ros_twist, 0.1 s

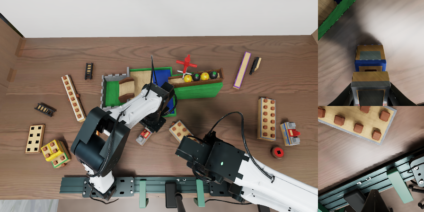R 81 -97 145, 0 0 -100, -48 -88 0, 0. L 236 90 55, -20 15 -97, -61 -79 0, 31. Camera 60 37 806, 34 2 -94, 0 -100 -2

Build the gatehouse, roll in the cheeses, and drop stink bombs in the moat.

right_twist: {linear: {x: 0.000, y: 0.000, z: 0.000}, angular: {x: 0.00, y: 0.00, z: 0.00}}
right_gripper: {position: 0.000}
left_twist: {linear: {x: -0.006, y: -0.001, z: -0.023}, angular: {x: 0.00, y: 0.00, z: 0.00}}
left_gripper: {position: 0.018}
